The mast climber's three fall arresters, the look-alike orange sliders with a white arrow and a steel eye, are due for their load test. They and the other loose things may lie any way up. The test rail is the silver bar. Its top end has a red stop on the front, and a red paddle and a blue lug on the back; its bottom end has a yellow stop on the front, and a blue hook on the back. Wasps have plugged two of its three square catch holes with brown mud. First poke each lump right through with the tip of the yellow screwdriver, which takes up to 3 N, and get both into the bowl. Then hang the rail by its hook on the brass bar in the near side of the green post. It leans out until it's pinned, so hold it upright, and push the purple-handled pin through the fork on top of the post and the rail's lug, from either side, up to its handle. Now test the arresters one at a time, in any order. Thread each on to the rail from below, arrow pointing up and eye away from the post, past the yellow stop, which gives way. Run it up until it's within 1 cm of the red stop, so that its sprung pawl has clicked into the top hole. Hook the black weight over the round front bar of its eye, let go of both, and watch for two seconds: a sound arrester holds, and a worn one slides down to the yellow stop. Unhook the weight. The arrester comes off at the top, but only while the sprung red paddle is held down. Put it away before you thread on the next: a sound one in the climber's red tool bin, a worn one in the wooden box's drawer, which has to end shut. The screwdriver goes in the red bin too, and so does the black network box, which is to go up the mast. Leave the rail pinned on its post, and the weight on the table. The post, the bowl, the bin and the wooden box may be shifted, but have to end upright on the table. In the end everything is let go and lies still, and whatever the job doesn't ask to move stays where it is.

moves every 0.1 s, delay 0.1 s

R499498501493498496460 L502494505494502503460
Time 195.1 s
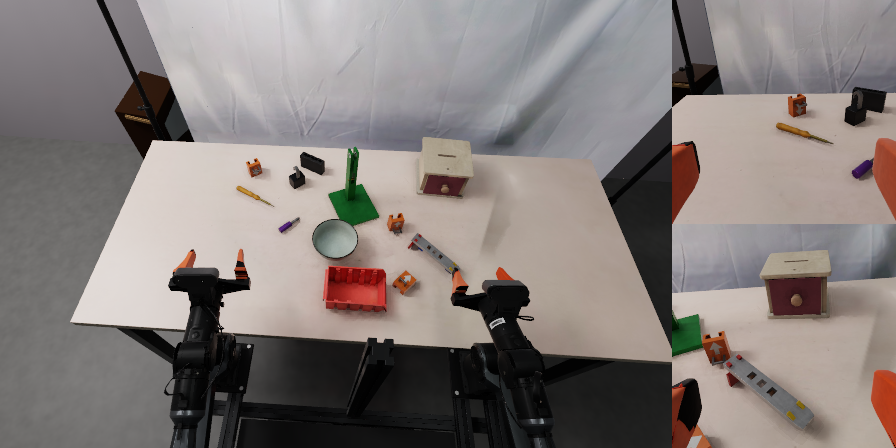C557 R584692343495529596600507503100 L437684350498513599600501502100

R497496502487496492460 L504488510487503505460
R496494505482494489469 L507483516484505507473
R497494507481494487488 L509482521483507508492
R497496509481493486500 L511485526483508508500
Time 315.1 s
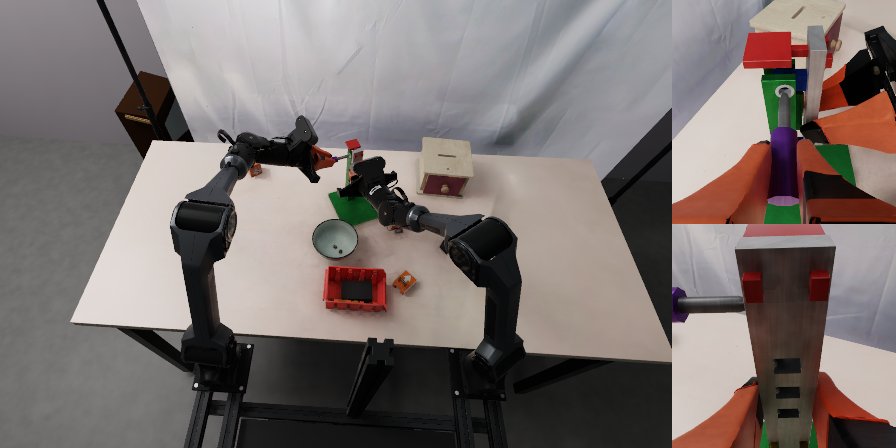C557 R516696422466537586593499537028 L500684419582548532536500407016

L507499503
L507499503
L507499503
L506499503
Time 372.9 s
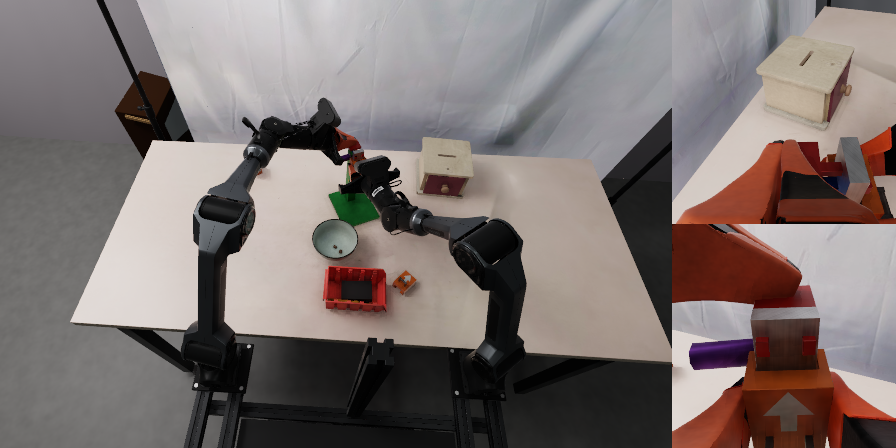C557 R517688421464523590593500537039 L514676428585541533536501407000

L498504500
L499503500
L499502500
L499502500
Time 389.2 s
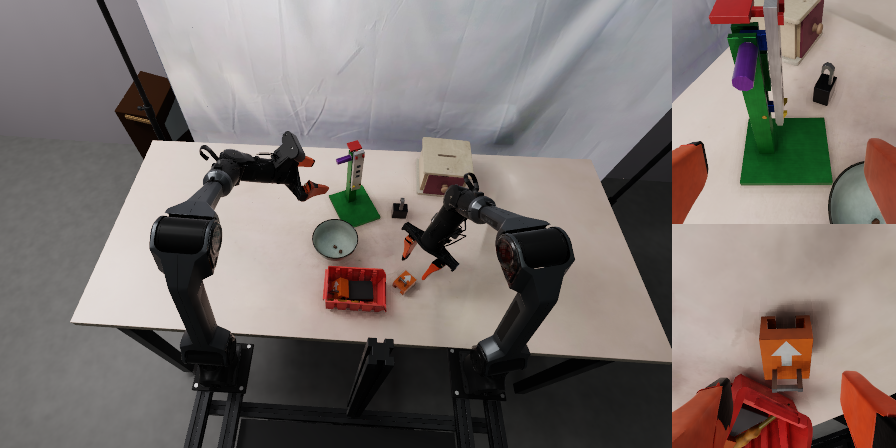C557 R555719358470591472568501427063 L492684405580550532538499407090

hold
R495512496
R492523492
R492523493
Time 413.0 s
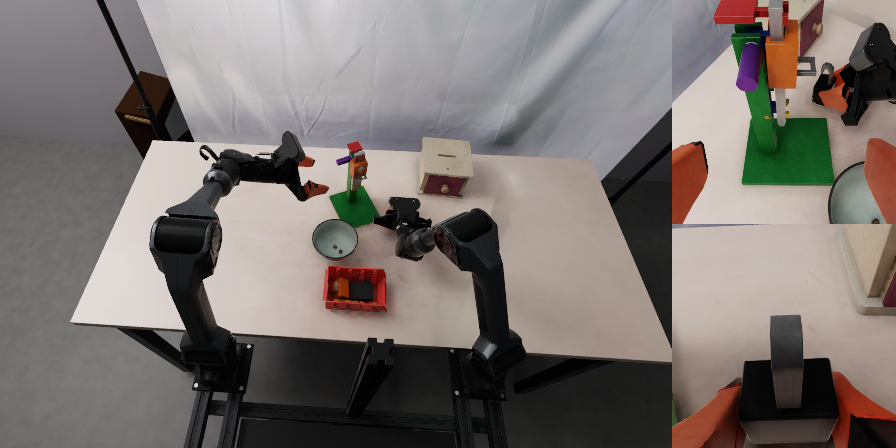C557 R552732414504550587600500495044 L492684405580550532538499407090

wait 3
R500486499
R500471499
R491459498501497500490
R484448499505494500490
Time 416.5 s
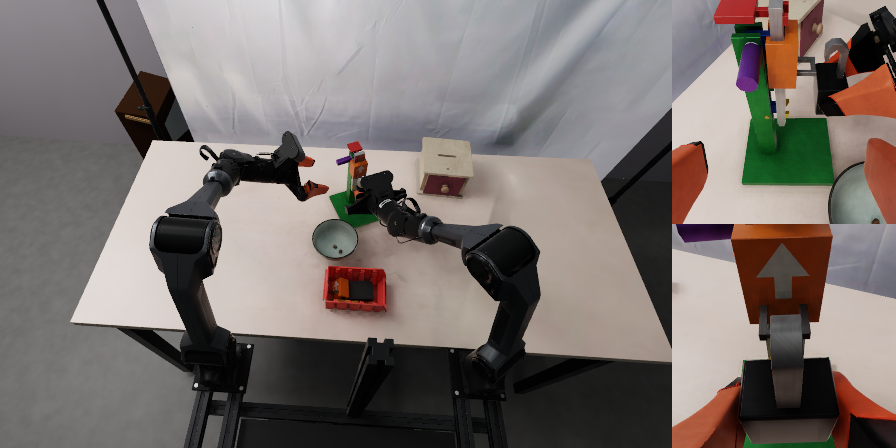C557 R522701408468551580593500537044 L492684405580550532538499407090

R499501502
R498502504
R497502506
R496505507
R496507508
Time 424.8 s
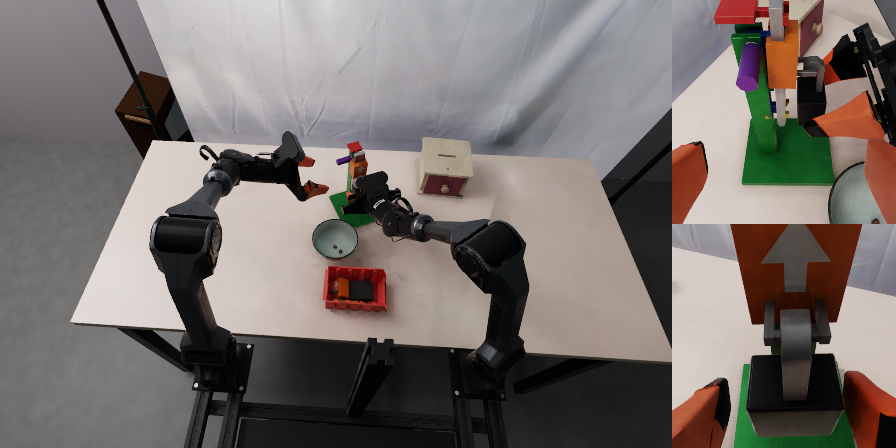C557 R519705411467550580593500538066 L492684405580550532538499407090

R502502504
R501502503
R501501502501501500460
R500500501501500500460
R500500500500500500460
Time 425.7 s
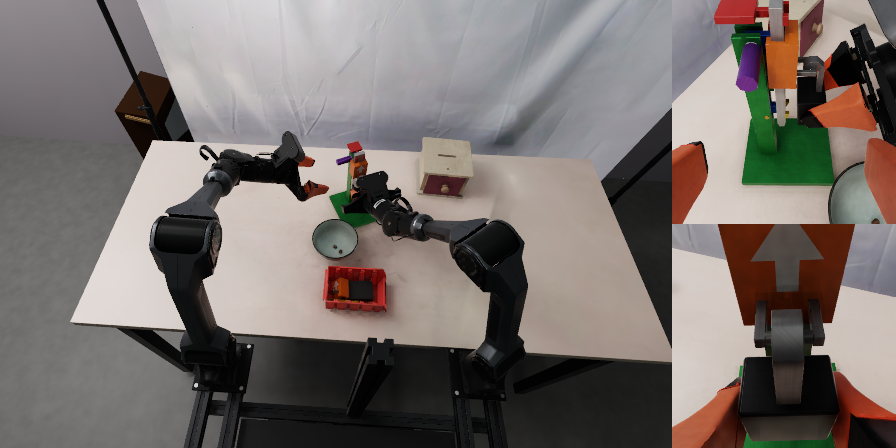C557 R520706412468550581593500537044 L492684405580550532538499407090

R500492500
R500489500
R500486500
R499484500
R499482500
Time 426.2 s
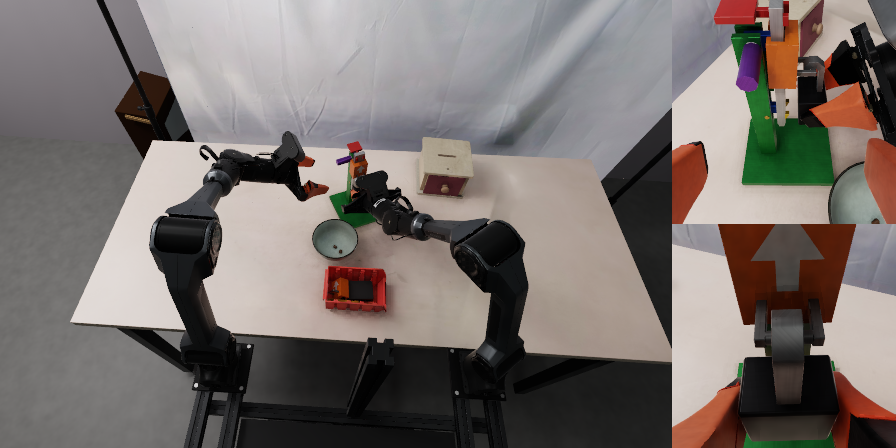C557 R520706412468551580593499537044 L492684405580550532538499407090

R499481501
R499481501502500502490
R499481501503500502490
R499481502503500503490
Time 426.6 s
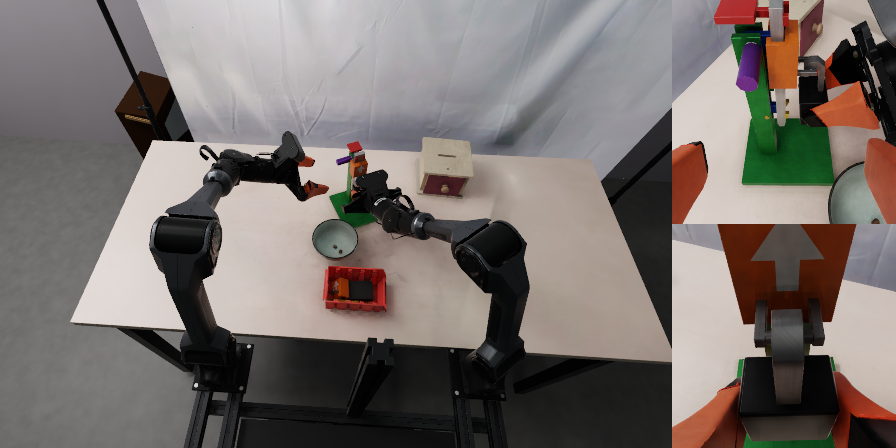C557 R520706411469553579593499537044 L492684405580550532538499407090

R499482502503500503490
R499482502503500503490
R498481502503500503490
R499482502504500502490
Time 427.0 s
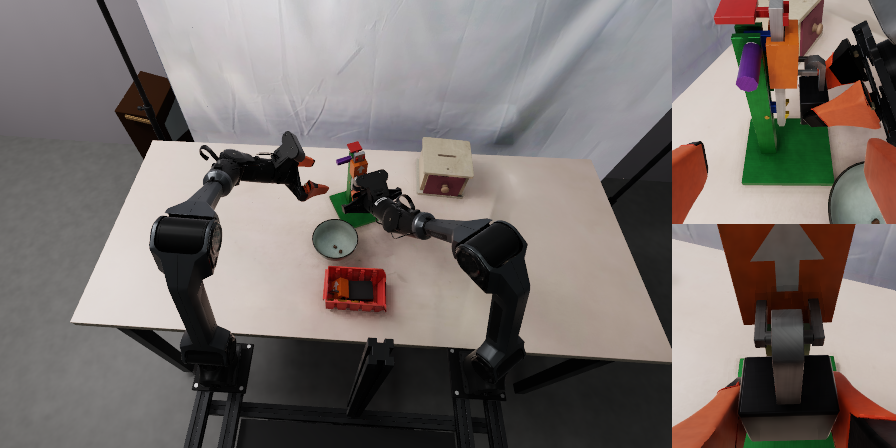C557 R520705411468553578593500538044 L492684405580550532538499407090

R499485503504501502490
R499489503503501501490
R499493503
R499495502
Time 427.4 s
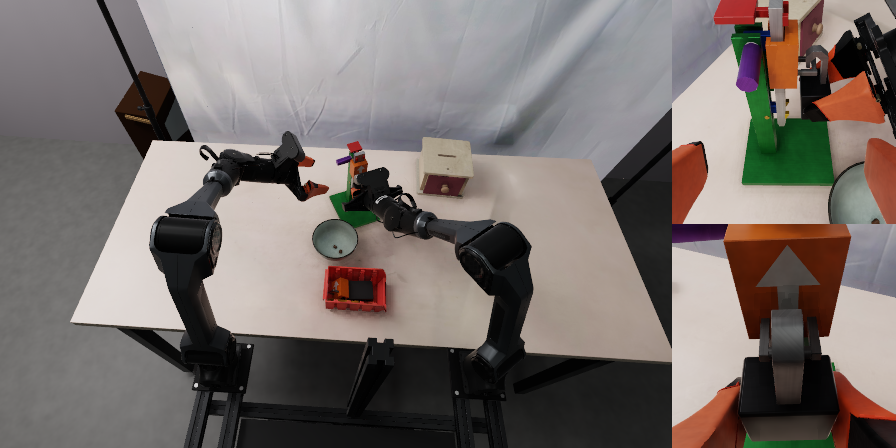C557 R520703411468552579593500538044 L492684405580550532538499407090

R499495502
R499496502
R499497501
R499499500
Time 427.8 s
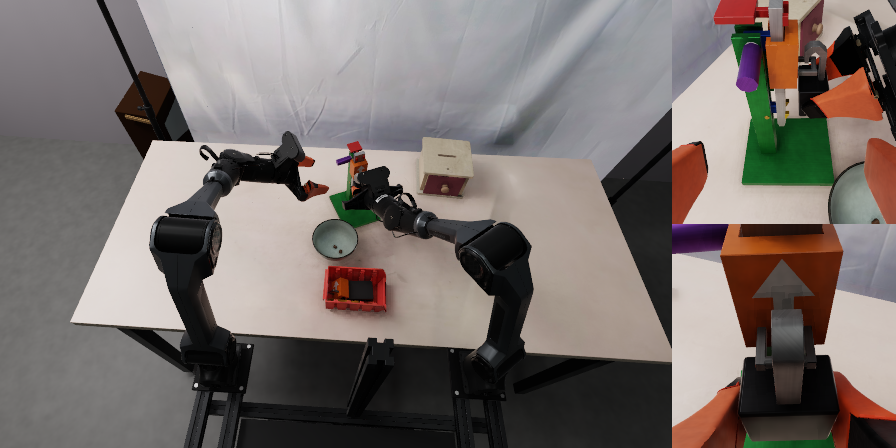C557 R520702412468551580593500537044 L492684405580550532538499407090

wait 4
R501501497
R502501494
R504501489
R506501486
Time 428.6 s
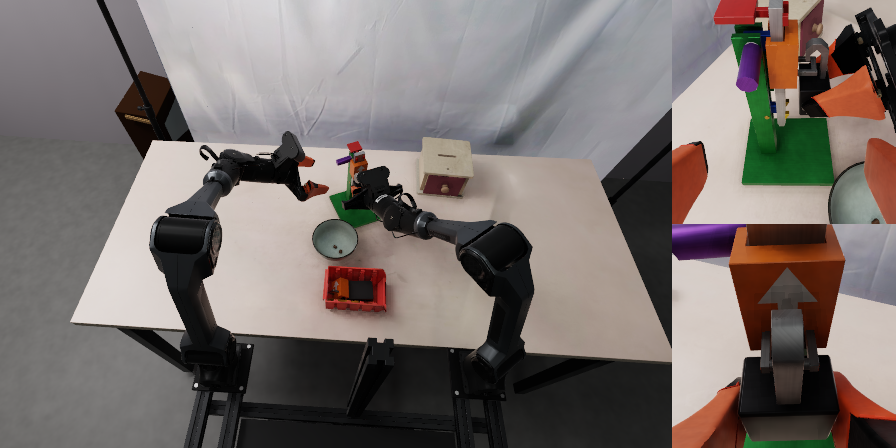C557 R520701411468550581593500537044 L492684405580550532538499407090

R510501482
R512500479499501499490
R521508485498505500490
R529518492498509500490
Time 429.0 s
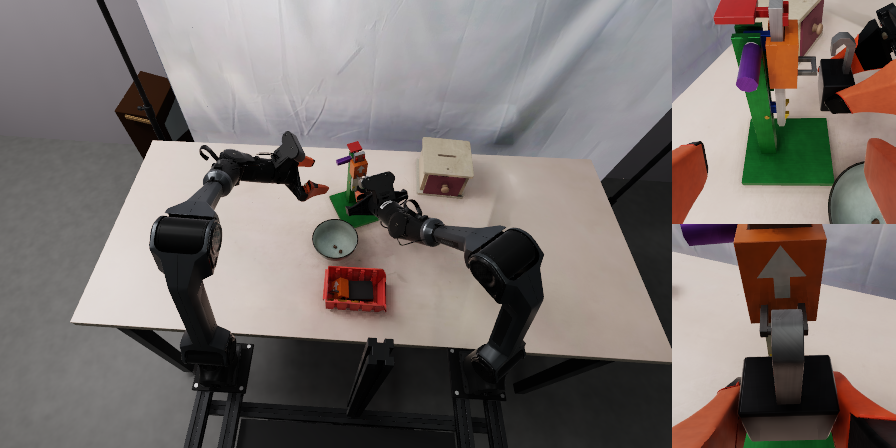C557 R523700406469550581593500536044 L492684405580550532538499407090

R536527500498513500490
R540531505498515500490
R540533508498516500490
R541535507498515500490
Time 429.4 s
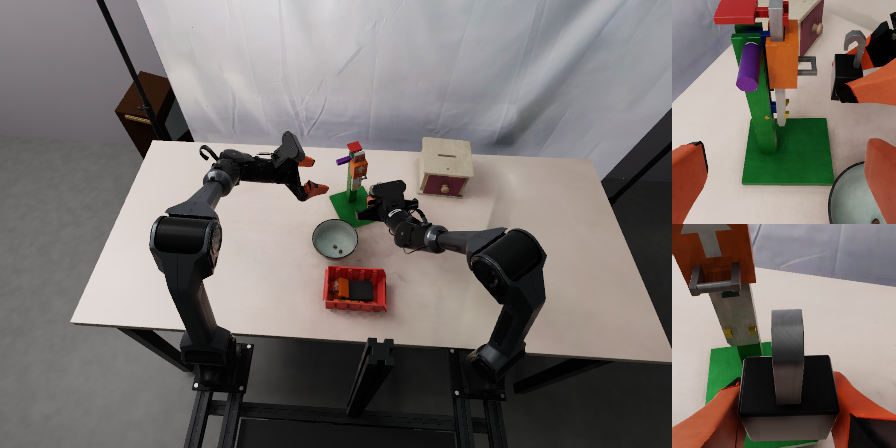C557 R533705405478549584597500525044 L492684405580550532538499407090

R542536504498515500490
R542535503498515499490
R541534501499514499490
R539533499499513499490
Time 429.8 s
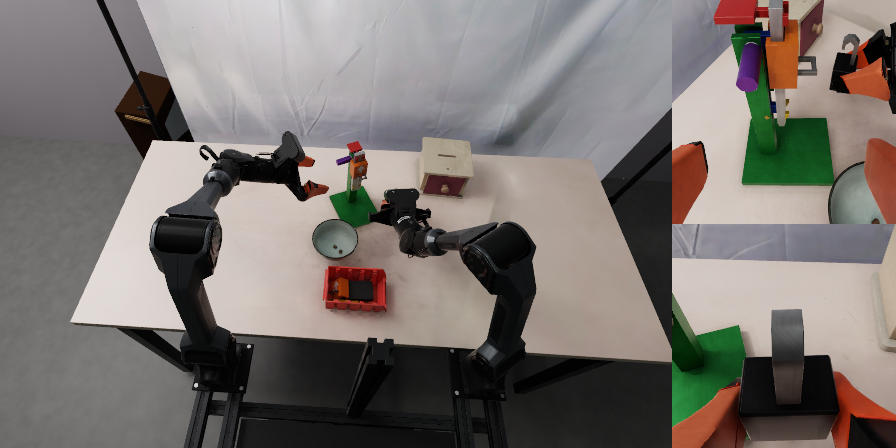C557 R545713407492549587600501508044 L492684405580550532538499407090

R533529498499511499490
R524530497499507498490
R516529497499505498490
R513529496498503499490
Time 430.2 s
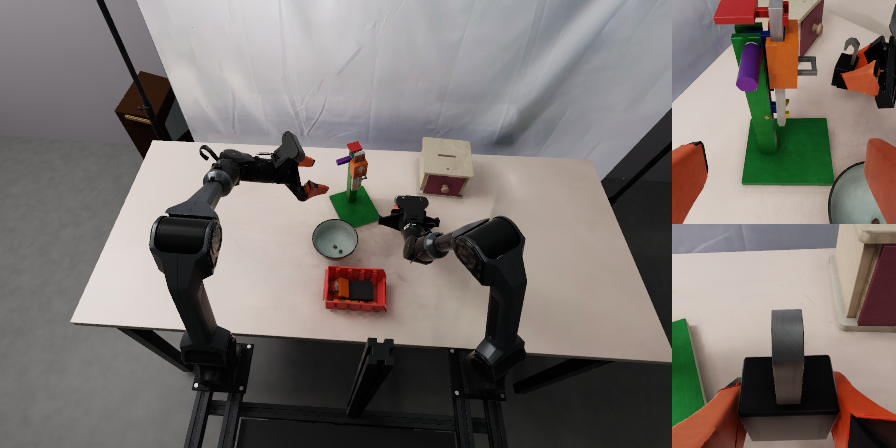C557 R553720407502548588600501497044 L492684405580550532538499407090

R509527496498501499490
R507524495
R505521496
R505520495
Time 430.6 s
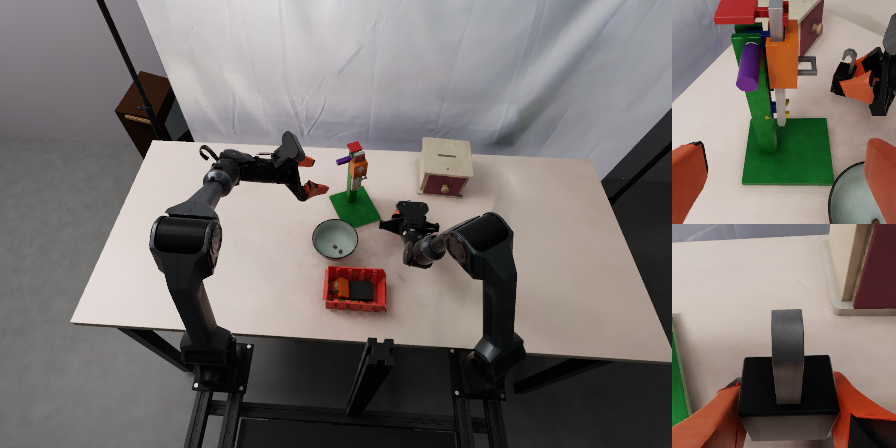C557 R555726407504548588600501495044 L492684405580550532538499407090

R505519495
R505519496
R505517496
R504515496
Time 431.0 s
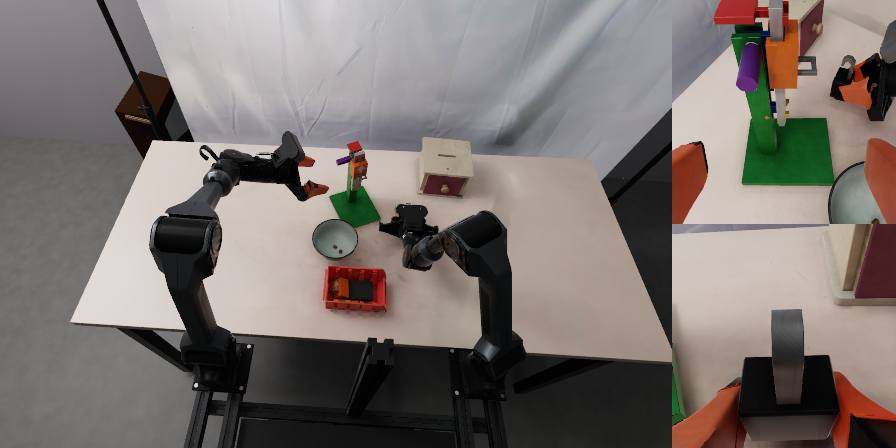C557 R555729407504548588600501495044 L492684405580550532538499407090

R504513496
R504511496
R504510496
R504509496
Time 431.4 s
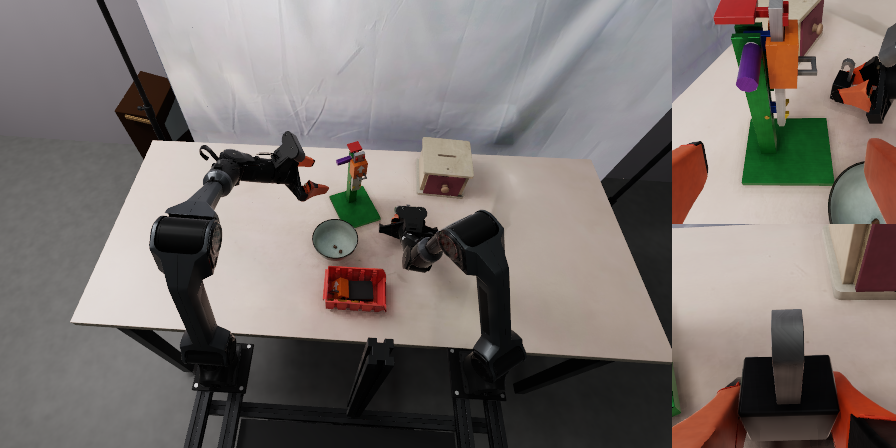C557 R555730406504548587600501495044 L492684405580550532538499407090

R504509496
R504508496
R504506497
R503504498499501499520
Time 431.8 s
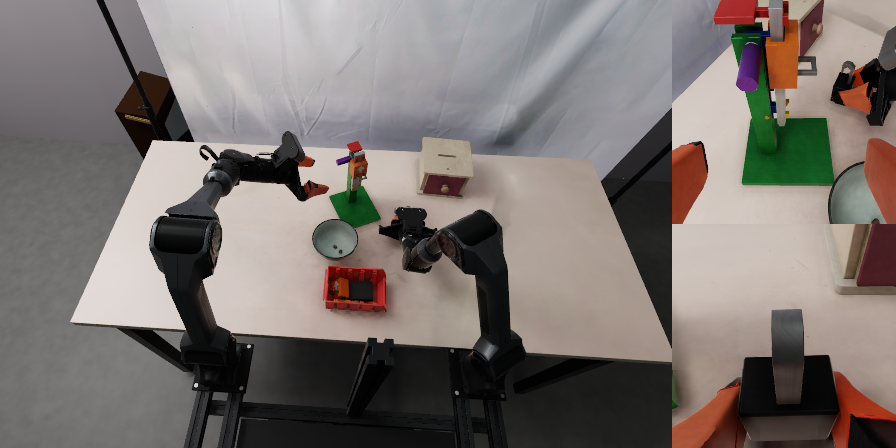C557 R555732406504549587600500496044 L492684405580550532538499407090

R502502499499501500520
R501501499500500500516
R501507496497500500500
R501509495496500500500
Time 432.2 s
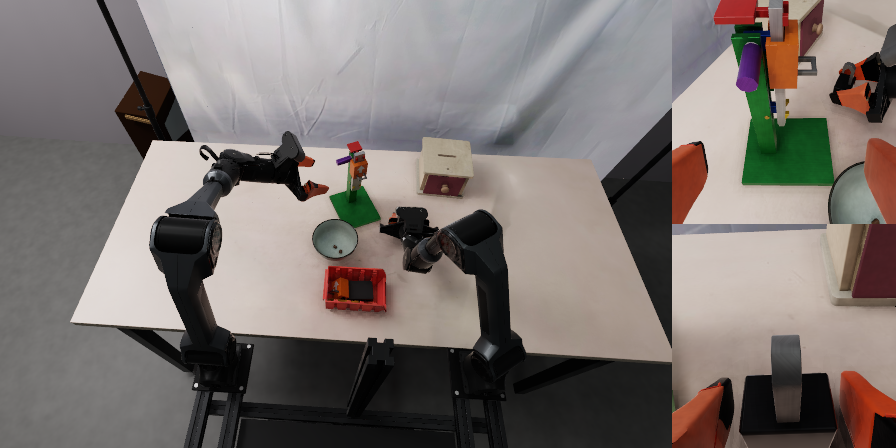C557 R556730407504546589600500495062 L492684405580550532538499407090

R501509495496500499500
R501509496496500499500
R501508496496500500500
R501506497
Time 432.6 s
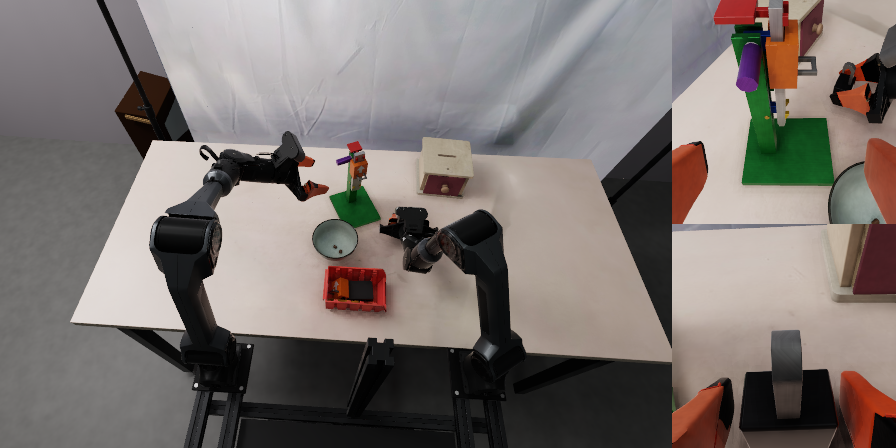C557 R556731406504547588600500495062 L492684405580550532538499407090

R501504498
R501502499
hold
hold
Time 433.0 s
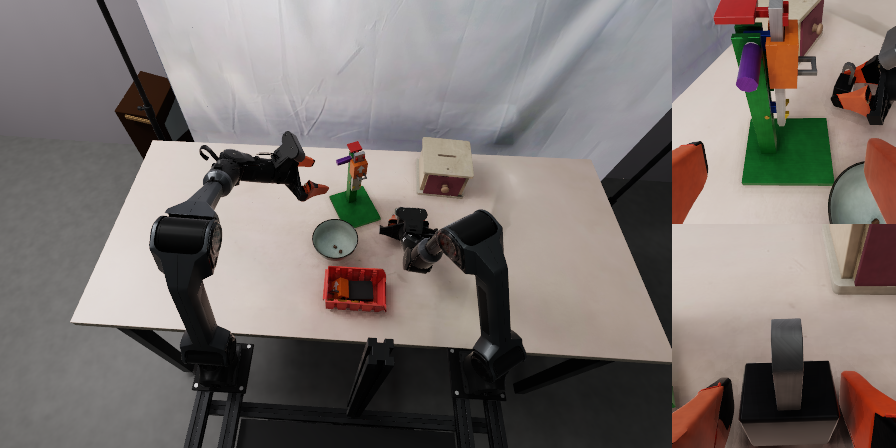C557 R556731406504549587600500495062 L492684405580550532538499407090

R500495489 L508490508501500499460
R500490479 L515480517501501499460
R498486476 L516476521501501499460
R494480477502498500500 L520476520500501499460
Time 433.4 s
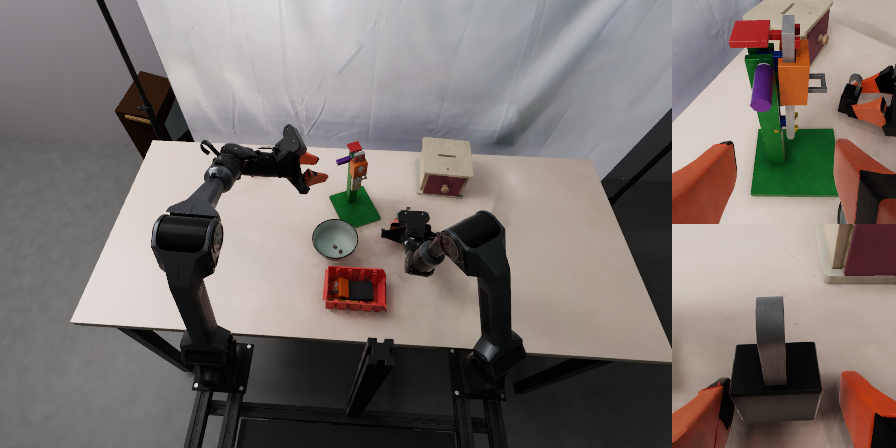C557 R557731402505551586600500494062 L494679409581548534538501408050

R492476478503497501500 L521478520500501499460
R493477482503497501500 L518482517499501499475
R488471487505494502500 L522486519500501499495
R482465491507491503500 L527488521500501498500
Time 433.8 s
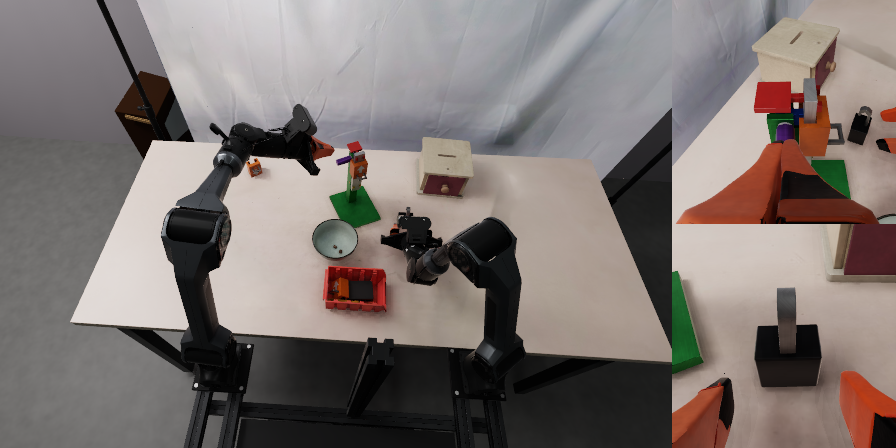C557 R555725394502550587600501497062 L500671416582546534538502407000

R482470494506491502500 L524493518
R477468496507488502500 L524498516500500498500
R473466497507486502500 L524502517501500498500
R474468497507486502500 L522504516
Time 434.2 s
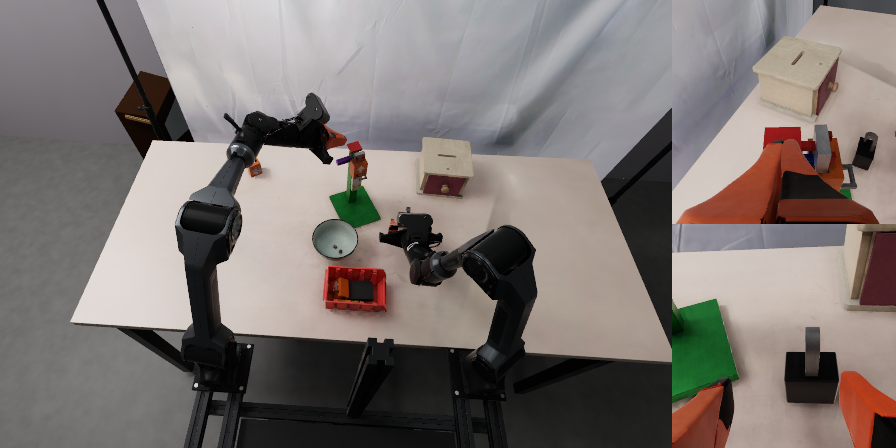C557 R550715393493544590600504505062 L508668421584543533536501407000

R470468503507487501500 L517506513
R468469508507488501500 L512507511
R468469510507489501500 L508508509501499499500
R466466513508490501500 L505508507
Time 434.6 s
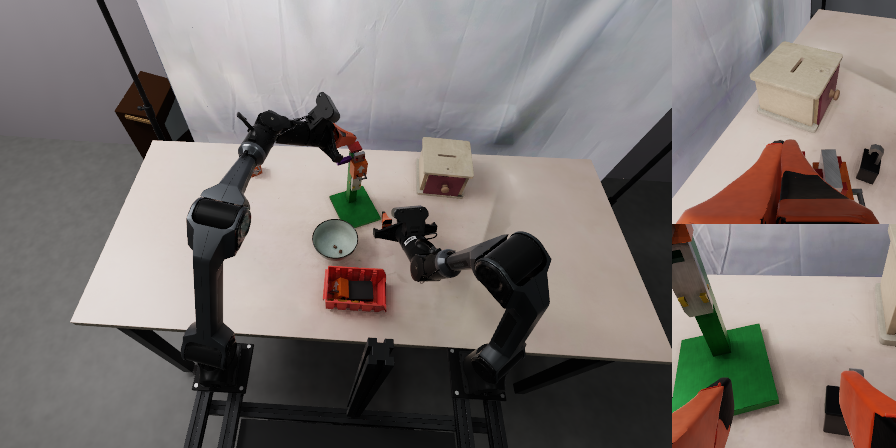C557 R543707394482538590598505518062 L514670424585543532535501406000

R465465515508490500500 L503507505
R466465516508490500500 L502506504
R469467514508491500500 L502506503
R473470511507492500500 L502505502
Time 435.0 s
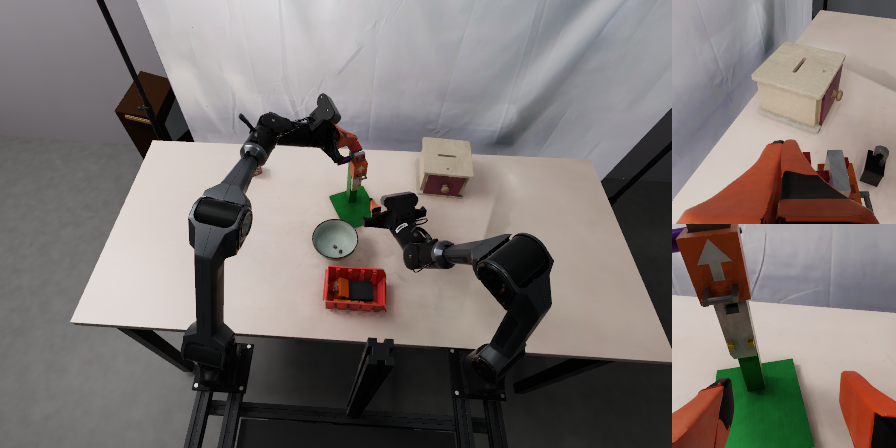C557 R534698400473532591596505527062 L514671425585542533536501407000

R477473509506493499500 L502505502
R481477507505494499500 L502504502
R483479505505495499500 L502503503
R487482503505496500500 L502503502
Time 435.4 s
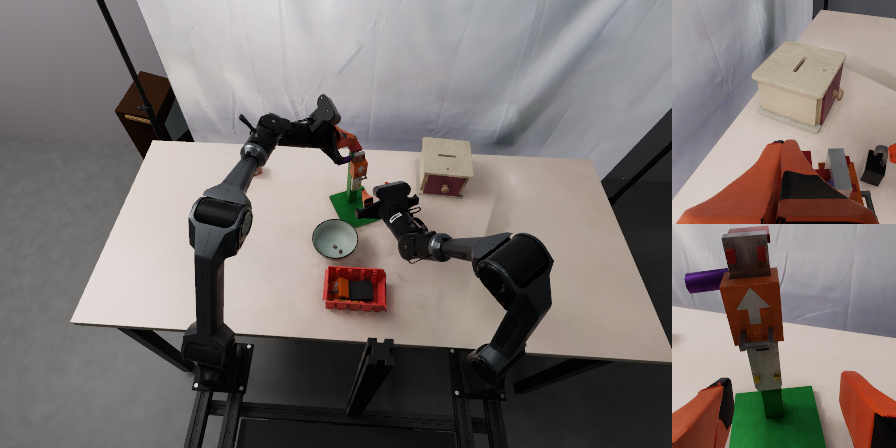C557 R528692403469529590595503532062 L514672425585542533536501407000

R488483503505496500500 L501503501
R488483502504496500500
R488483503504496500500
R489483503504497500500
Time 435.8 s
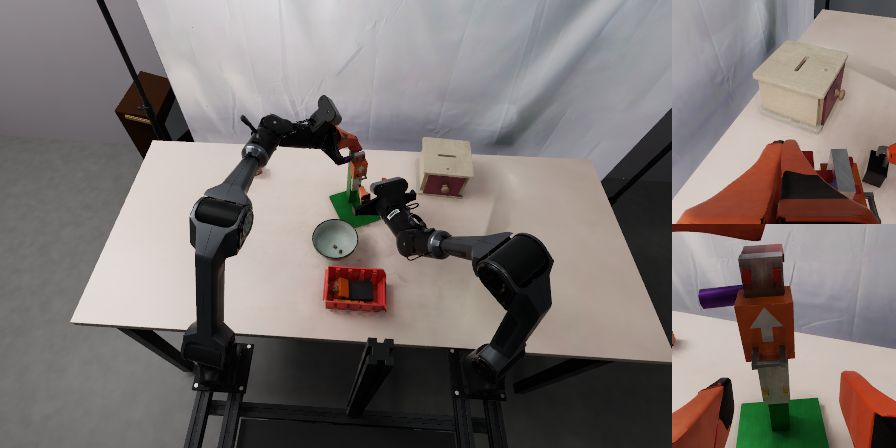C557 R526690404467527590594502534062 L515672426585542533536501407000

R489483503504497500500
R490485502504497500500
R492487501503497500500
R493489500503498500500
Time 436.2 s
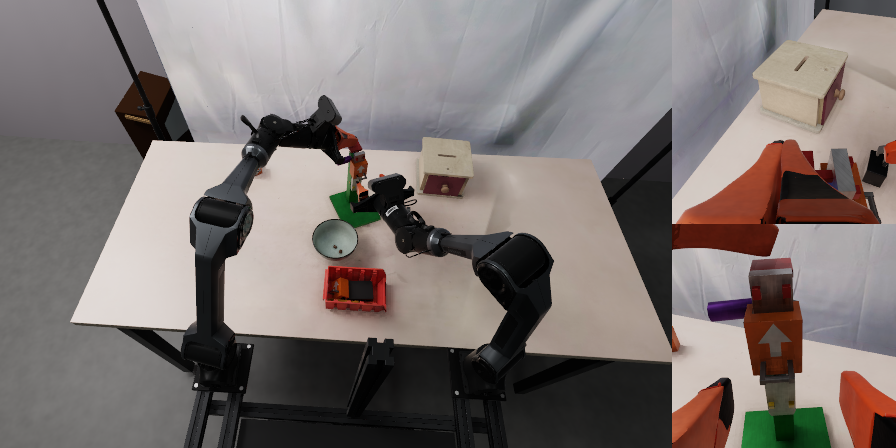C557 R524688405465526590593502535062 L515672426585542533536501407000

R494490500503498500500
R495490500503498500500
R495489500503498500500
R495491500503499500500
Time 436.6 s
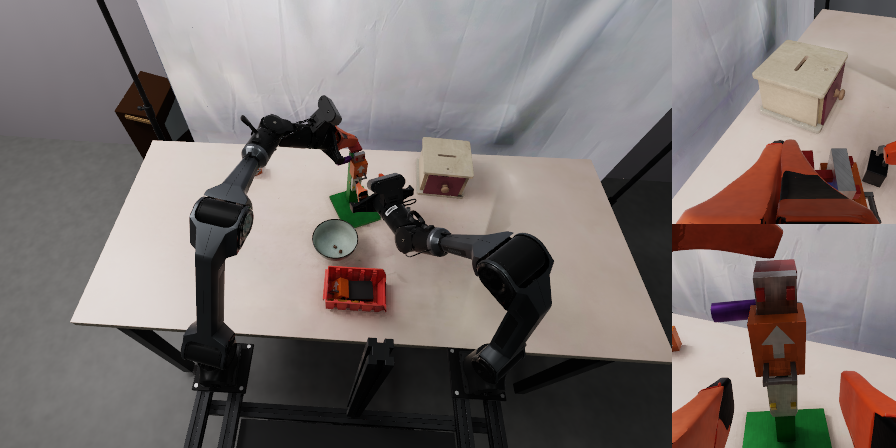C557 R524687405465526590593501536062 L515672425585542533536501407000

R496493499
R498497499
hold
hold
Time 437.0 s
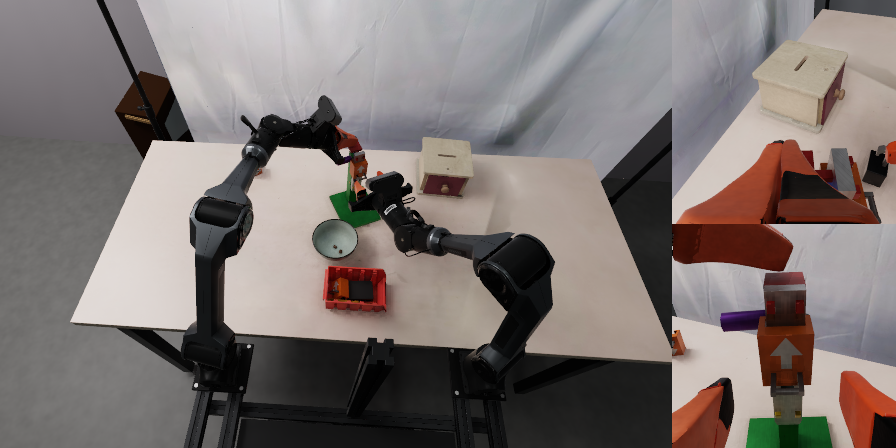C557 R523686405463524590593499538062 L515673425585542533536501407000

hold
hold
hold
hold
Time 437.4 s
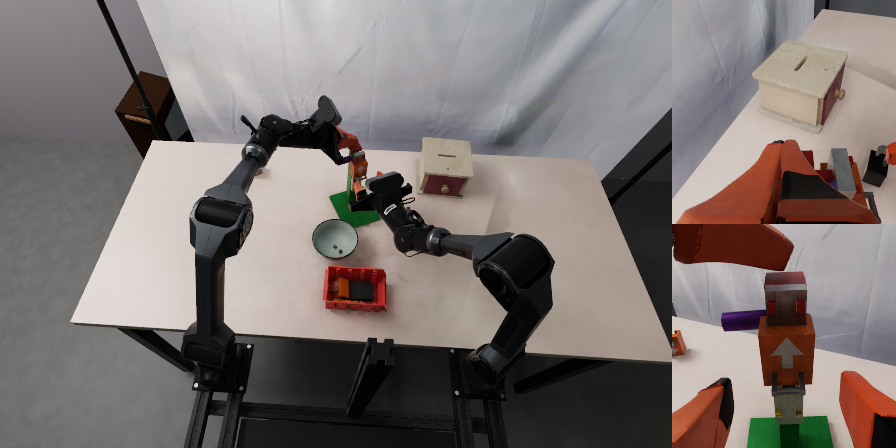C557 R523686405464524590593500537062 L515673425585542533536501407000

hold
R496502511
R491505522
R490508527
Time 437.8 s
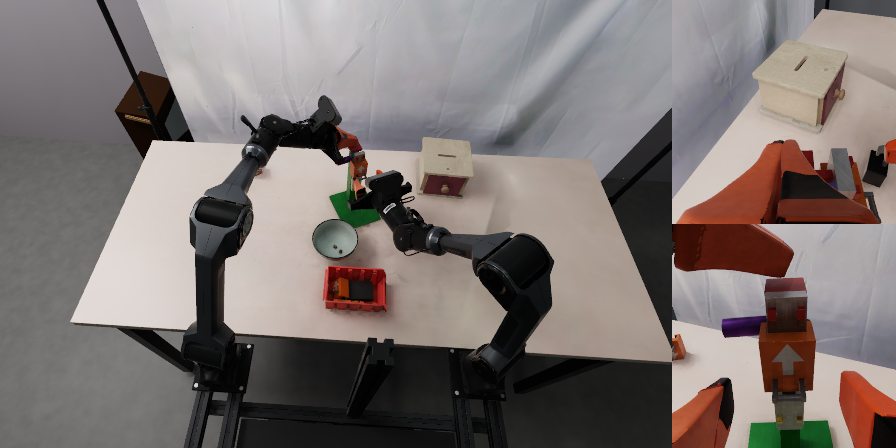C557 R522684407464523590593500537062 L515673425585542533536501407000

R491513527
R493514522
R494515518497499499500
R496514513497499499500 L500502500
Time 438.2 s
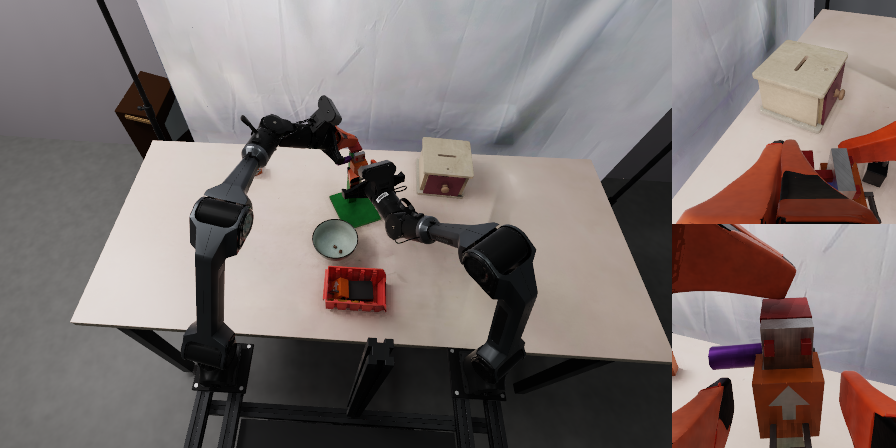C557 R519685415464521591593500537062 L515673425585542533536501407000

R497514510497499499500 L501505501
R498513507497499498500 L499506502
R499512506497499498500 L498507503500499500500
R500512504497499498500 L497507504
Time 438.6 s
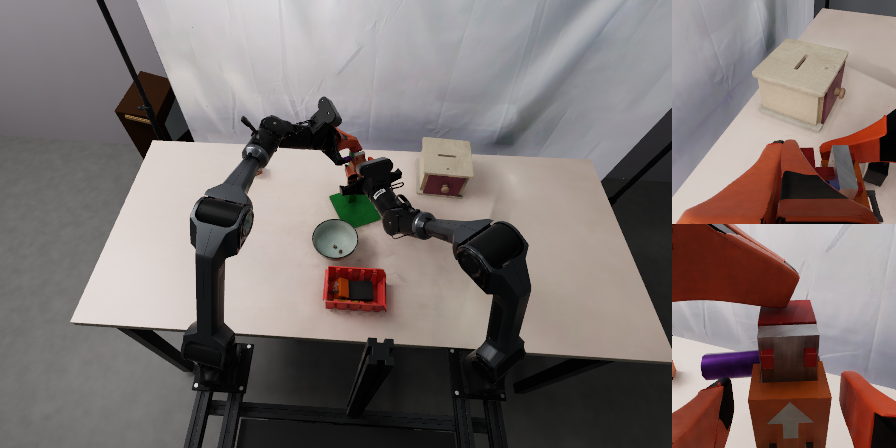C557 R517686418464520591593500537062 L515674426585542533536501407000

R501511502497499498500 L497507505
R501511502497500499500 L498506504
R501511501497500499500 L498507503
R501511501497500499500 L498506502
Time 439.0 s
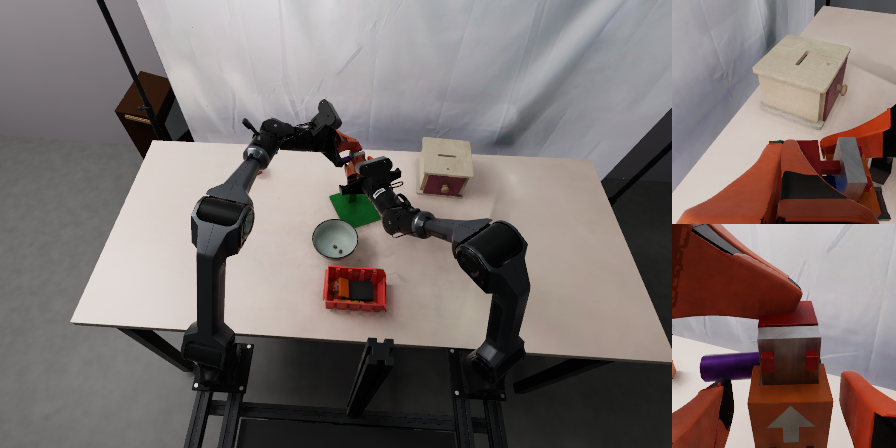C557 R517686419463521591593500538062 L515676426585542533536501407000

R501509501497500499500 L498508502
R501506501498500499460 L498509502
R501503501499500499460 L498509502
R500501500500500500460 L498509501
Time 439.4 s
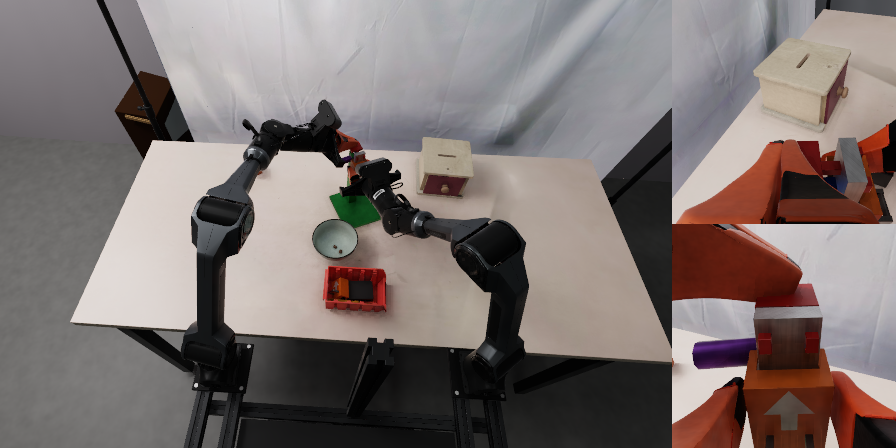C557 R517689419464523590593500537043 L515676427585540534536502407000

R500500500500500500462 L497509501
R500500500500500500462 L497509501
R500500500500500500462 L498508501
L498508501
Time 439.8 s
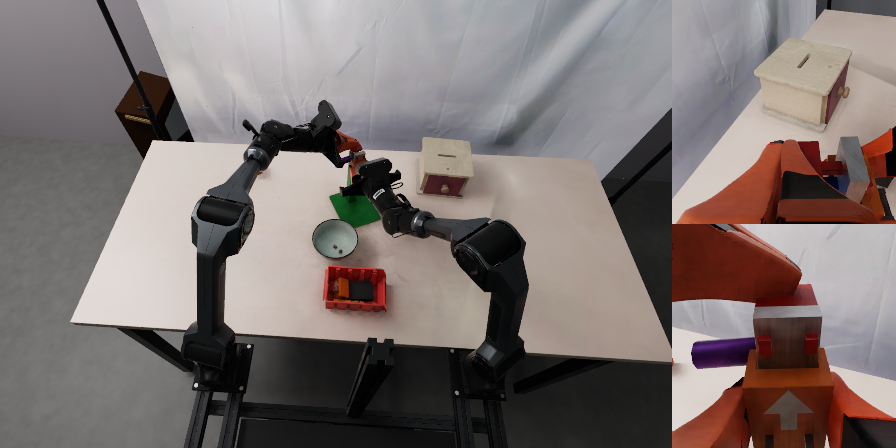C557 R517689419464524590593500537039 L515676427585540534536502407000

L498507500
L498506500
L499505500
L500503500
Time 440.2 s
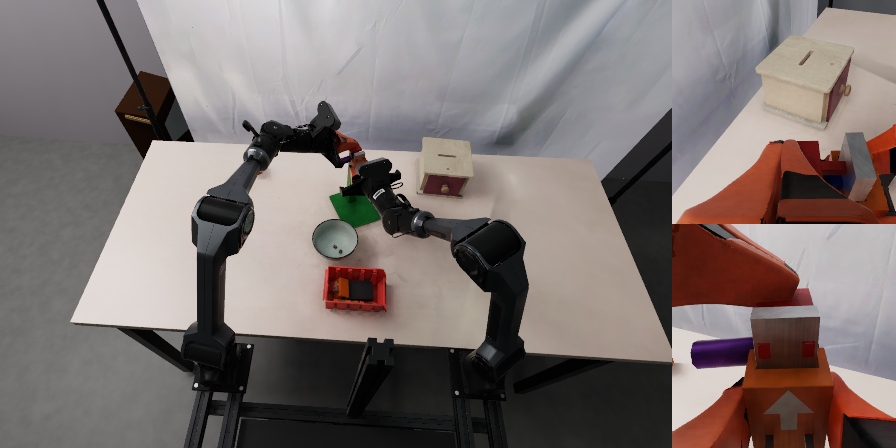C557 R517689419464524590593500537039 L515677427585541534537501407000

L500502500
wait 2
R500497500501500500490
R500494500
R500491500502500500490
R500489501503500501490
R500485501503500501490
R500481500503500501490
R500478500
R501475500
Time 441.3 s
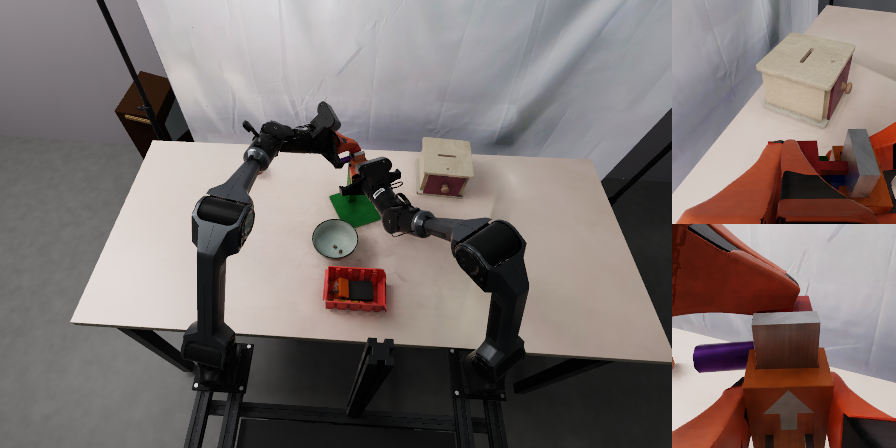C557 R517688419463524590593500538039 L514678427584541534537501407000

R501473501503501501490
R501469501504501502490
R501466501504501503490
R501465501504501503490
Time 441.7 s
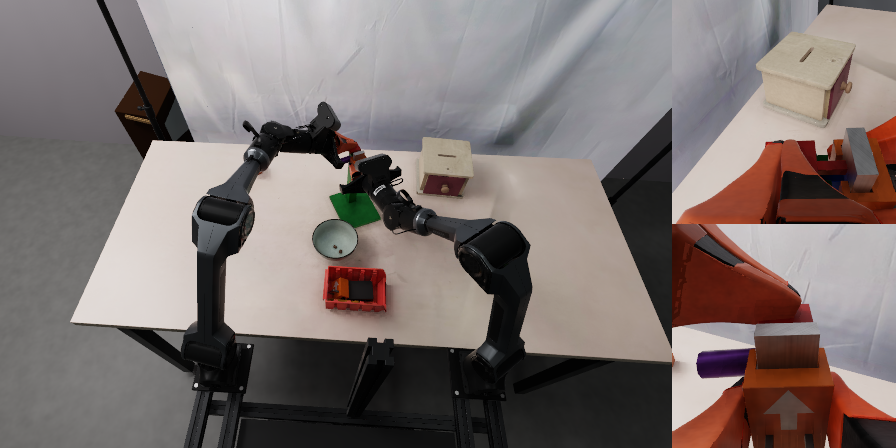C557 R517686419463526589592499538039 L514678427584541534537501407000

R501461501505501503490
R501464500505501503490
R502470500503500502490
R502473500503500502490
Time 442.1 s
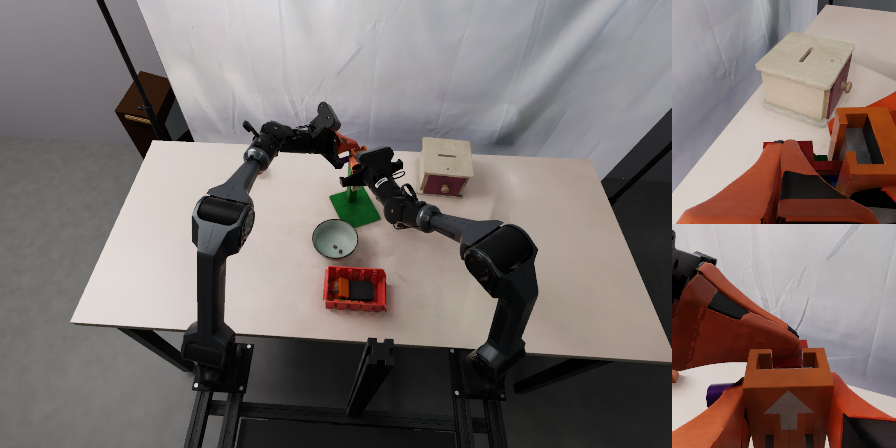C557 R517679419463524590592499538039 L514678427584541534537501407000

R502472500503501502490
R502471500503501502490
R502471500502501502490
R501472499502501502490
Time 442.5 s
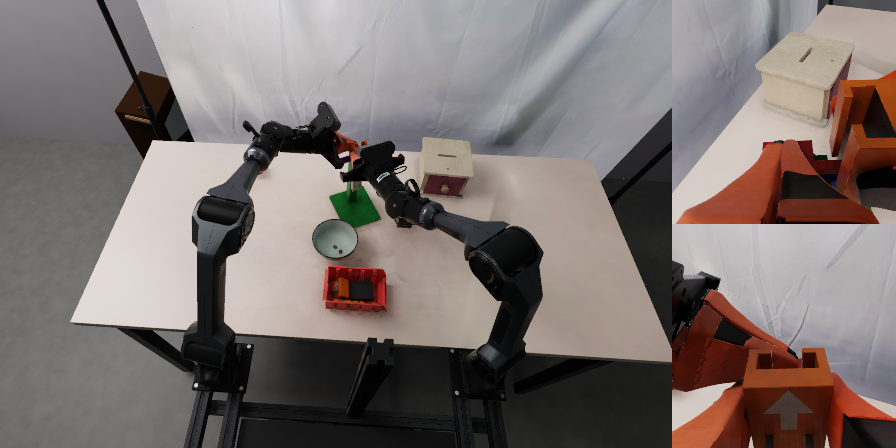C557 R517674419463524590592499538039 L514678427584541534537501407000

R501476499
R502479499
R501482499
R501485499503500502490
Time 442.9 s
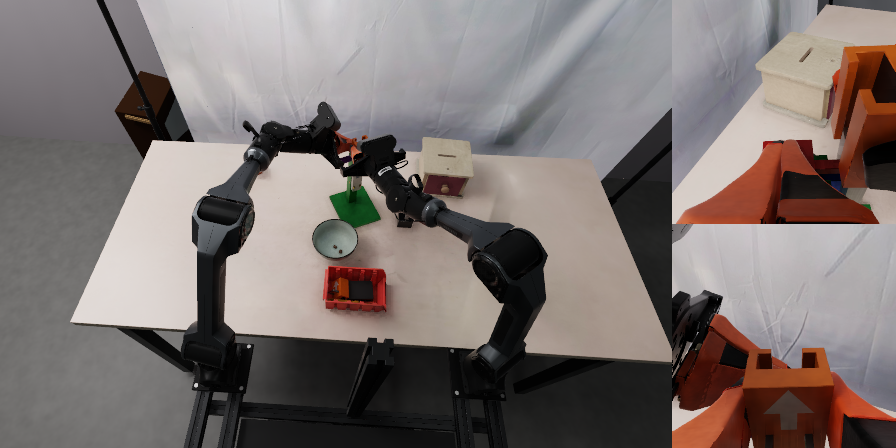C557 R517670420463524590593499538039 L514678427584541534537501407000

R501487499
R501487499
R501487499
R501488498
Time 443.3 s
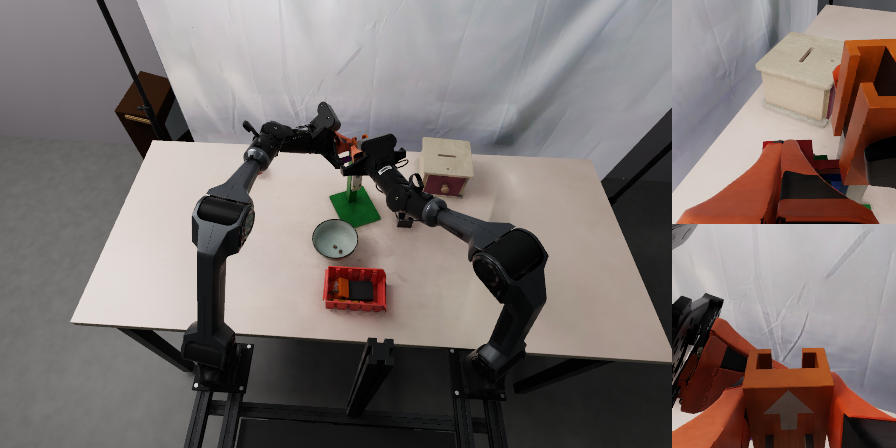C557 R517670420463523590592499538039 L514678427584541534537501407000

R501489499
R501492500
R501496500
R501498500
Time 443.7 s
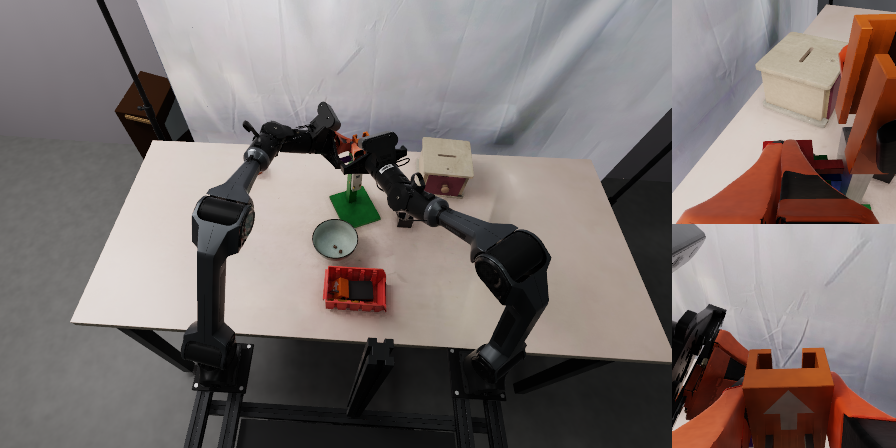C557 R517667419463522590592499538039 L514678427584541534537501407000

hold
hold
hold
hold
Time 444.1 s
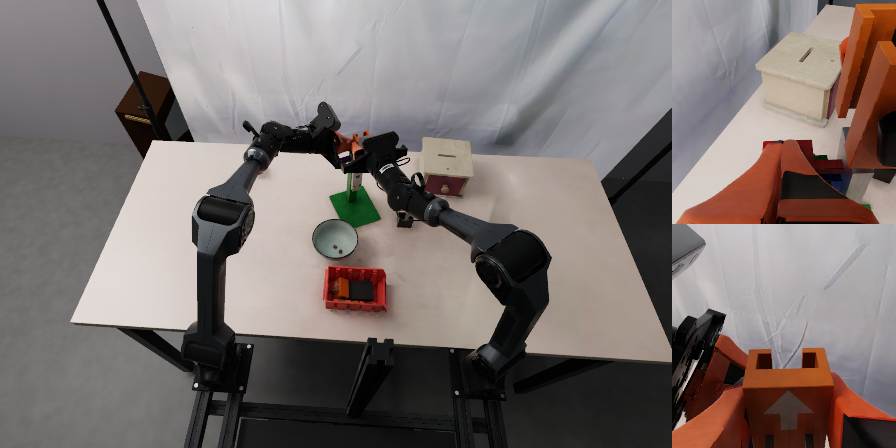C557 R517666419463521591592499538039 L514678427584541534537501407000

R504501489498500499490 L502494497
R509501479496500499490 L503487495
R507502478492498500490 L501480495
R502505482489495501490 L498472495
R496509487483492502490 L493467488500500501500
